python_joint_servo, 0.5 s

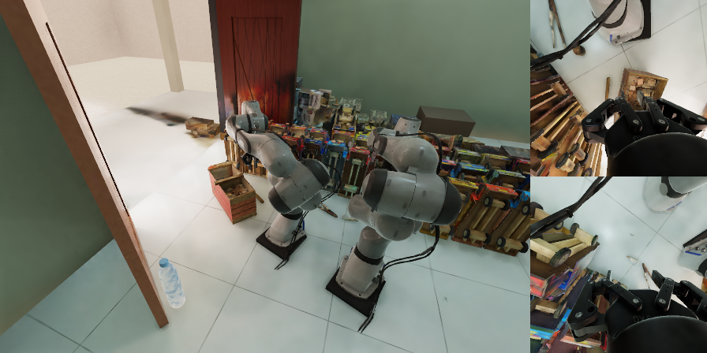R joints 16 -57 -2 -164 1 111 -34, 271 -122 300, 5 7 -100, -76 65 1, 87. L joints 44 -75 37 -159 35 88 -23, -19 452 308, 0 -1 -100, -99 16 0, 33. Camera -813 -302 980, 63 53 -56, 65 -76 0
right.servo_j([0.285, -0.986, -0.038, -2.856, 0.017, 1.939, -0.594])
right.gripper.move(0.087)
left.servo_j([0.774, -1.305, 0.639, -2.782, 0.604, 1.532, -0.407])
left.gripper.move(0.033)

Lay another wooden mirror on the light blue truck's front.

left.servo_j([0.919, -1.280, 0.964, -2.881, 0.908, 1.705, -0.352])
